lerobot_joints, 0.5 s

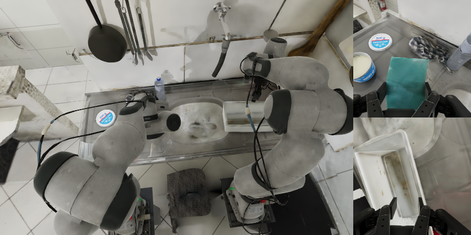R joints 0 7 -17 -125 1 120 -85, 469 -447 187, -19 5 -98, 90 -39 -19, 45. L joints 16 -17 -50 -157 55 149 -119, 419 161 182, 52 39 -76, 61 -79 2, 74. Camera -104 36 1135, 47 -3 -88, -11 -99 -2
{"right_j1.pos": 0.1, "right_j2.pos": 6.7, "right_j3.pos": -17.2, "right_j4.pos": -125.3, "right_j5.pos": 1.2, "right_j6.pos": 120.3, "right_j7.pos": -84.8, "right_grip.pos": 50, "left_j1.pos": 16.5, "left_j2.pos": -17.2, "left_j3.pos": -49.6, "left_j4.pos": -156.9, "left_j5.pos": 54.9, "left_j6.pos": 149.2, "left_j7.pos": -119.1, "left_grip.pos": 82}

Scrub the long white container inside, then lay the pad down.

{"right_j1.pos": -1.7, "right_j2.pos": 9.7, "right_j3.pos": -18.3, "right_j4.pos": -117.6, "right_j5.pos": 7.3, "right_j6.pos": 106.9, "right_j7.pos": -79.5, "right_grip.pos": 49, "left_j1.pos": 16.0, "left_j2.pos": -15.5, "left_j3.pos": -54.4, "left_j4.pos": -153.0, "left_j5.pos": 66.2, "left_j6.pos": 154.1, "left_j7.pos": -117.8, "left_grip.pos": 38}
